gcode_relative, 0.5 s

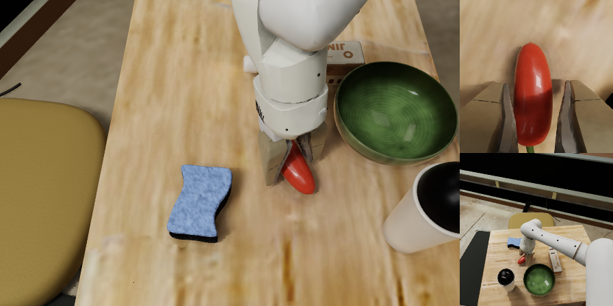R 579 42 22, -13 22 -97, 86 51 0, 66. Camera 661 308 559, 2 -47 -88, -100 -6 0

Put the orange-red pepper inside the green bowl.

G91 G1 X-0.4 Y-0.3 Z-0.8 A0.0 B0.0 C0.0 S47.9
